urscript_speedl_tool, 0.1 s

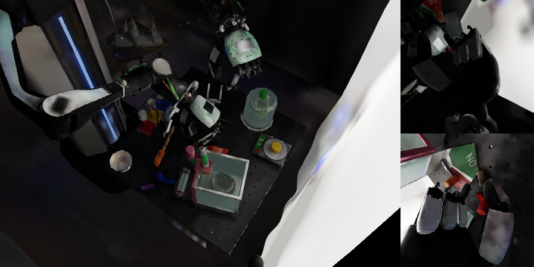R -9 861 478, 8 99 15, -90 1 45, 31, tips 41 102 69, 45 44 74, 24 75 5, 38 75 -8, 53 71 -22. L 66 726 591, -52 77 -37, 58 0 -81, 35, tips 21 -104 76, 22 -43 77, 16 -73 12, 32 -74 0, 49 -73 -10. Camera 902, 0 87 50, 100 0 0

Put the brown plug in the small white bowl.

speedl(in_tool([0.003, -0.003, -0.002, 0.00, 0.00, 0.00]), a=5) # right
rq_move(182) # right
set_thumb([0.000, 0.000, 0.000]) # right
set_index([0.000, 0.000, 0.000]) # right
set_middle([0.000, 0.000, 0.000]) # right
set_ring([0.000, 0.000, 0.000]) # right
set_little([0.000, 0.000, 0.000]) # right
speedl(in_tool([0.000, 0.000, 0.000, 0.00, 0.00, 0.00]), a=5) # left
rq_move(143) # left
set_thumb([0.000, 0.000, 0.000]) # left
set_index([0.000, 0.000, 0.000]) # left
set_middle([0.000, 0.000, 0.000]) # left
set_ring([0.000, 0.000, 0.000]) # left
set_little([0.000, 0.000, 0.000]) # left
